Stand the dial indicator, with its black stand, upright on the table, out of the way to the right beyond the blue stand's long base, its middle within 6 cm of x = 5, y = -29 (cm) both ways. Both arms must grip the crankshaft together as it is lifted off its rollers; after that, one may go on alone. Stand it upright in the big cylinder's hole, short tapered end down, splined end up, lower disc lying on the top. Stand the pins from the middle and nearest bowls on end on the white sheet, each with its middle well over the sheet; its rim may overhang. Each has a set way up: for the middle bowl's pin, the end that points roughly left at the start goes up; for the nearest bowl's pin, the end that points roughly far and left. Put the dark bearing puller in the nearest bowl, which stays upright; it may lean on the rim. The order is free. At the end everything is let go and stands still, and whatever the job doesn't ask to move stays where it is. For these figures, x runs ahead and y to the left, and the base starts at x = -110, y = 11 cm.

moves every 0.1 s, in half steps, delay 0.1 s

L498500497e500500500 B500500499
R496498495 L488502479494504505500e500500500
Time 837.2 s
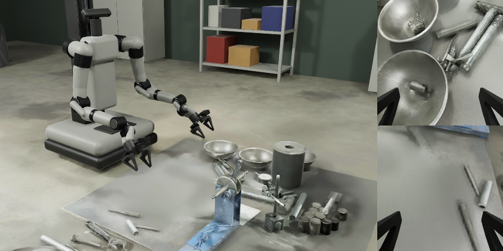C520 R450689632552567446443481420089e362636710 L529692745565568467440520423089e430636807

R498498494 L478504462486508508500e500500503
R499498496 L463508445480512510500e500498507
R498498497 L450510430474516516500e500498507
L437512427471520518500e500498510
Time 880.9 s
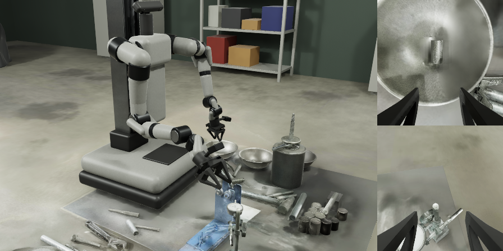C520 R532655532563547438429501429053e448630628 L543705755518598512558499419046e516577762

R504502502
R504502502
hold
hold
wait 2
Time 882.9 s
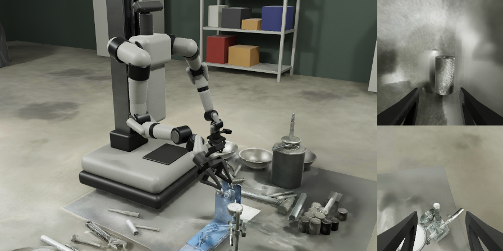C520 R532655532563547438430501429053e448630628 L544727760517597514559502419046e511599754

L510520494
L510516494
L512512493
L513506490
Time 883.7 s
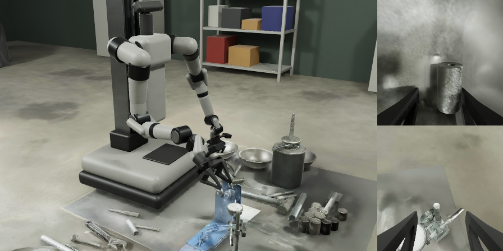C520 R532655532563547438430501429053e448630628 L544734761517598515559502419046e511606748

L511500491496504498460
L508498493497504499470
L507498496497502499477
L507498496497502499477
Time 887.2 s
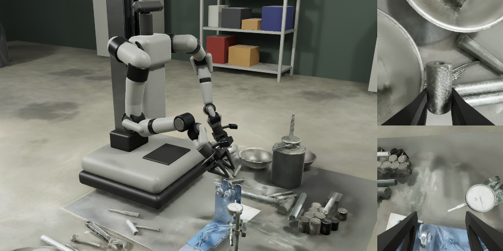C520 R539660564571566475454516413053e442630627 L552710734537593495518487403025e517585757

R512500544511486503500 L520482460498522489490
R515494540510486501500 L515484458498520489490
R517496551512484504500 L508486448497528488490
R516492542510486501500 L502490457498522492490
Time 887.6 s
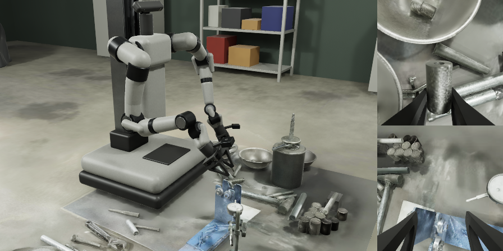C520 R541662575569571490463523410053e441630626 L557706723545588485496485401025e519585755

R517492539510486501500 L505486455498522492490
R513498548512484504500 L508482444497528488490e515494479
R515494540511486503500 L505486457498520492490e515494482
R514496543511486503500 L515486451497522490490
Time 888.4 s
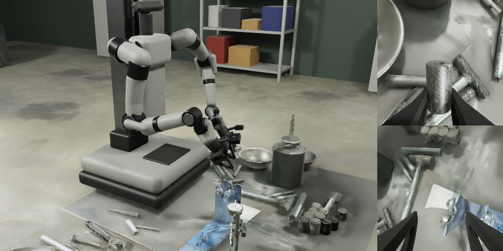C520 R545663591566574512477535409053e443629623 L562701704549580466465482408025e522586750

R520500568516480504500 L504488437498536485490
R518504564518480506500 L504488437498534485490
R519508563518480506500e521484473 L500492442496536486490
R524508560516480504500 L499494444496536486490e511506472
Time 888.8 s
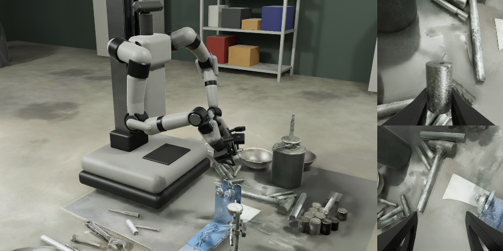C520 R549666607559574533490547412053e447627620 L563698688547573449438485423025e524588746

R524514551513482506500 L499494444498536485490e513506471
R523516549515482505500 L502490438497536483490
R528514553515480502500 L505486434494534483490
R531514556515480502500 L506488440495534484490
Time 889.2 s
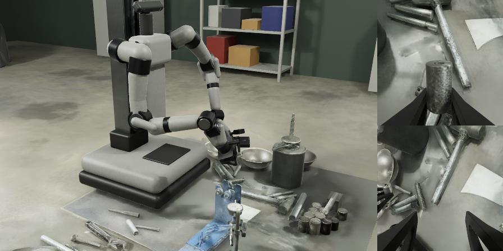C520 R552672618550573547498555416053e452624616 L562697676539566436419492442025e526590741

R530516554516482504500 L506488440495534484490
R532516553515482502500 L508486439496534481490
R529514548514482503500 L507488438494534483490
R529510543513484502500e551464483 L505488439495534484490
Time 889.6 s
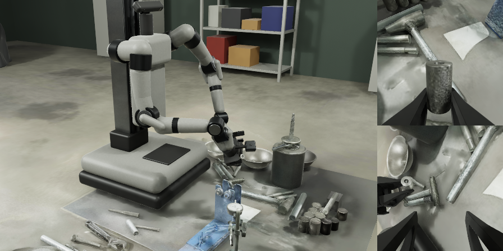C520 R556678630540568561506565424053e460619613 L563696664528560425406500465025e527592735

R525502529507488500500 L505488443495532484490
R520496521507492500500 L505488450496528486490
R517496516506494499500 L505492462497520490490
R512494509 L504494479499510494490
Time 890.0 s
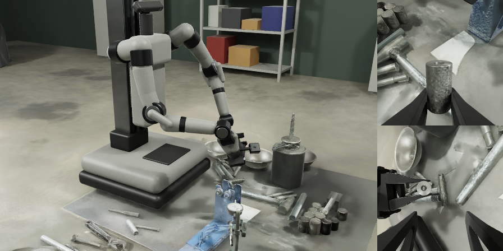C520 R559680635536566566509568427053e466615612 L563694654519556419402508483025e529594730

R508494505 L503496486499508494490
R507494503500496500500 L503496486499510494490
R507496503 L504496484500510496490
R508492502 L502494485498510497490
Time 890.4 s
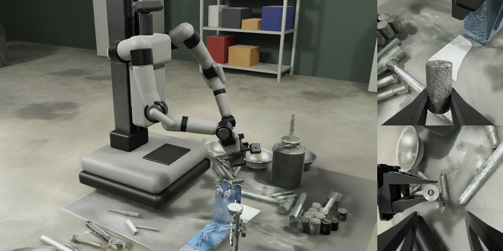C520 R559681636534565567510569428053e468614612 L564694650514555418401511491025e529596727

R508492502502498499500 L503494486498508497490
R507492503 L504498495
R505492501 L501498495500504496490
R506492499 L504496491500508496490
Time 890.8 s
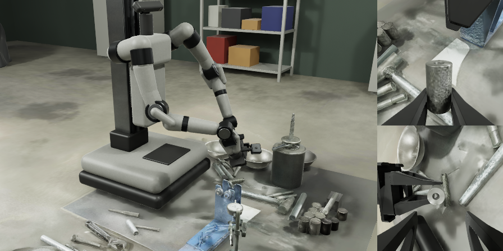C520 R559681636534565568510570429053e469614612 L564693648511554416401513495025e529596725

R506492499 L504496491498506497490
R506492499 L504496495
R504492500
R502496499 L500502504
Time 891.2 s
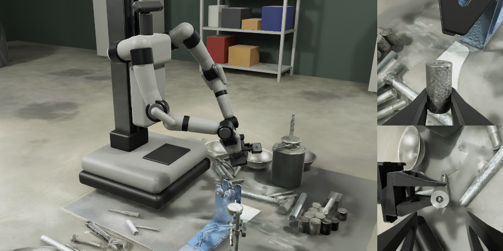C520 R560680636534565568511570429053e469613612 L564692646509553415401515499025e529597723

L501502506
L500500504
hold
hold
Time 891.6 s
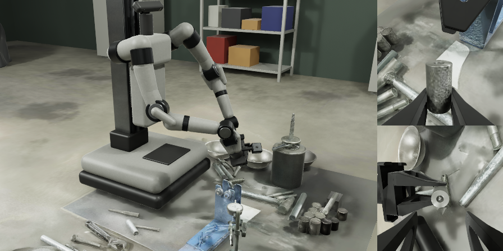C520 R560680636534565568511570429053e469613612 L564693646509553416401515498025e529597723

R503502505
R504506511
R510512520
R513516525
R510514520
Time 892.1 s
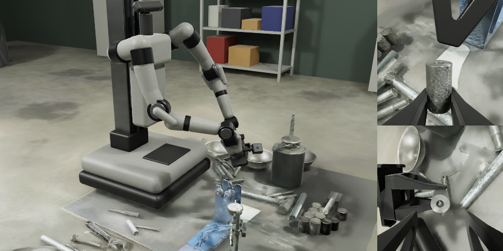C520 R562683639534564569511570429053e471613614 L564693646509553416401515498025e529597723

R509510515
R507510512
R507508512
R508506509
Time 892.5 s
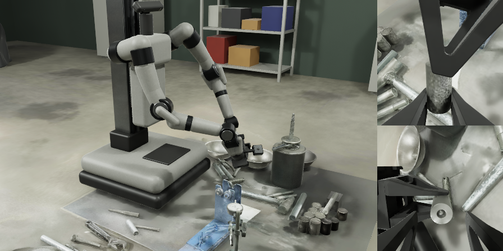C520 R563685643534564569511570429053e473613616 L564693646509553416401515498025e529597723

R507504508
R507504508
R509506506
R505504504500502500460
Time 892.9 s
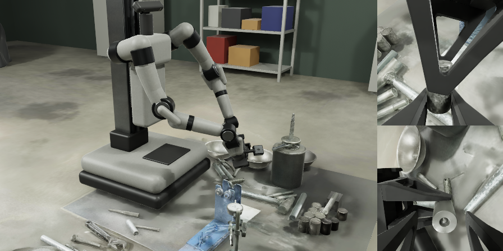C520 R564687645533564569511570429053e475612617 L564693646509553416401515498025e529597723

R503500498500502500460
R502498496500502500461
R502496499500500500476
R502496499500500500476
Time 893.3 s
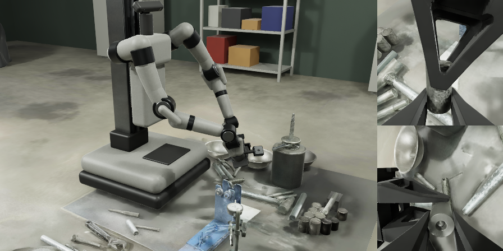C520 R564687645533565568511569429025e475612618 L564692646509552415401515499025e529597723

R502496499502502499476
R502496499
hold
hold
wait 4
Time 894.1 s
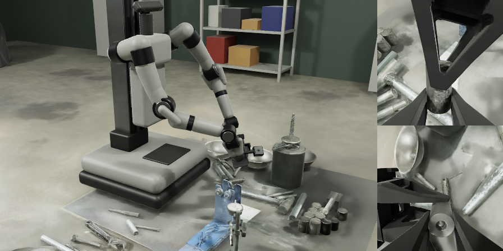C520 R564687645534565568511569429025e475612618 L564692646509552415401515499025e529597723

R503496501
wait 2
L500500500502500499522
L500500500502500499522
L501498502500500500519
L500494500
L499496498
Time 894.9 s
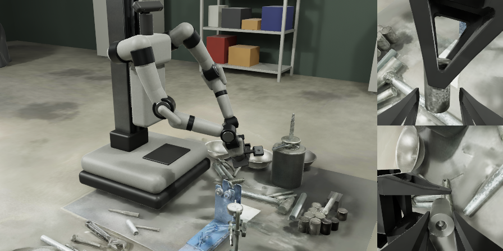C520 R564687645534564569511570429025e475612618 L564693646509553416401515498045e529597723

L500498500
L499496498
R497496495 L499496505
R497490488 L500498512
R498484478496498500490 L500500528
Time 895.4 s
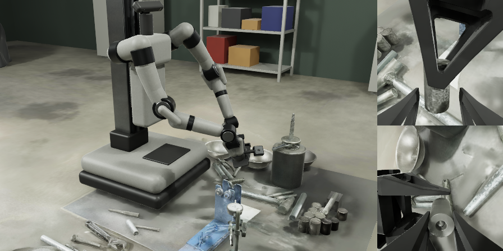C520 R564686644534564569511570429025e475612617 L565692647510553416401515498045e529596724

R498484469494498501490 L500500535501498502500
R501494460485498502490 L501502544507496503500
R506504459479496501490 L496502544508496505500
R506524459472494503490 L504502537510494505500
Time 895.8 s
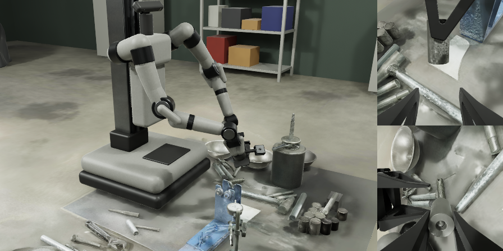C520 R564685638533569565511565425025e475611615 L564693653510555417401514498045e529595727

R511534461468494501490 L515498533515490505500
R514534466468494501490 L514494527515490505500
R517532466468494501490 L513494525515490505500
R518532464466494502490 L510500536519486508500
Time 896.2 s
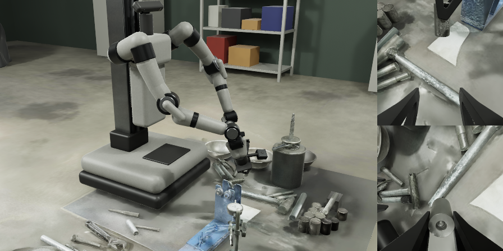C520 R565695630529583547514545412025e482605617 L565693660511564424401510494045e531589731

R519530463467496499490 L506504545521486508500
R522528466467494499490 L498510559524486509500
R520530471468494501490 L498514571526484508500
R516534488473492502490 L493516574525482511500
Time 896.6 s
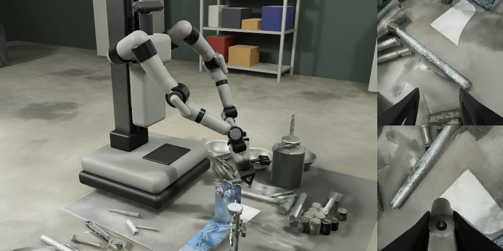C520 R568700619528592527515524404025e489601623 L564695669513575435401505487045e532584734

R512546493476494503490 L498520574524482509500
R503542482480498502490 L501520556518488506500
R502542480485500502490 L498522555518490506496
R504544484485498502490 L493522565524486509500
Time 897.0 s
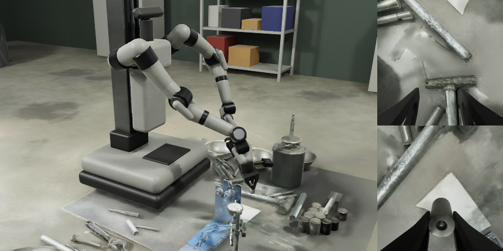C520 R570707616525596512519508402025e492608628 L562698683513585450403501477044e532580740

R509534492488496500490 L495518550518488506500
R506542494491498501490 L499522557518488506500
R501550490493500500490 L493524565521486508500
R501544495 L494520552518488506500
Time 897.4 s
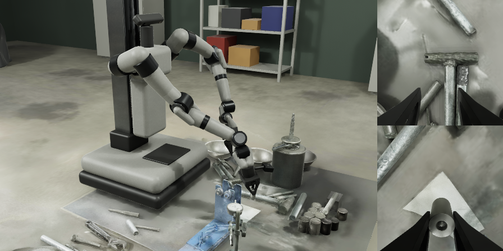C520 R572713614525597507520501402025e493615630 L560701694511592463405499469041e531580744

R498548497 L495522554519488507500
R500550496 L491522562522486510500
R500542493 L493518551518488506500
R500540496 L494522555518488506500
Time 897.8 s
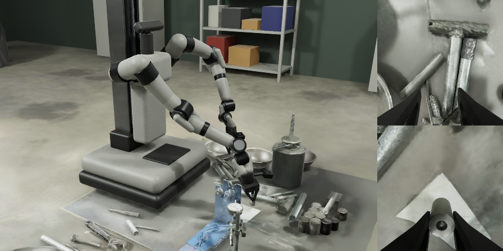C520 R571720615525596507520502402025e493621630 L559704704509596475407499462041e529580746

R500540496 L489522563522486510500
R500532496 L492518552519488507500
R500524496 L493526546515490505500
R501518497 L490528548518490506500
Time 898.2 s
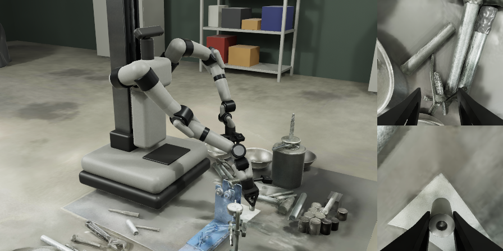C520 R571726614525597506520501402025e493627631 L557707715506599488411500455041e528582748

R502512499 L492524540515492505500
R500508496 L496530528509494504500
R500504496 L494536518507494503500
Re504500511 L490536515505496504500
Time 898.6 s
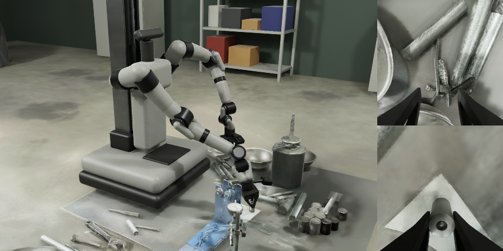C520 R571727614525597506520501402025e493629631 L556712722503600497413501451041e529586747

Re503500510 L498528504
Re503500510 L503524501
Re503500510 L501522497
Re503500510 L501520497
